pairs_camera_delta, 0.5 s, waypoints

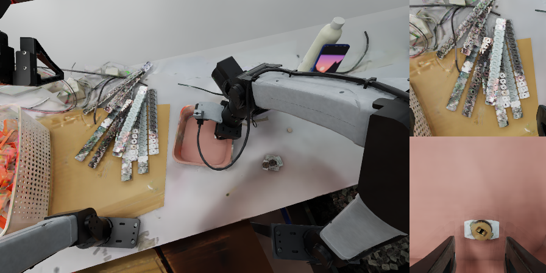R 49 -16 570, -25 37 89, 14 -90 41, 40. L -309 -112 320, 4 -7 100, 100 5 -3, 98. Camera 554, -2 -39 -92

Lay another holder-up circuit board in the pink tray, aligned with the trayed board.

R: position x=+70 y=+11 z=-83 rotation rx=+1.1 ry=+3.5 rz=-9.3 grip=-6
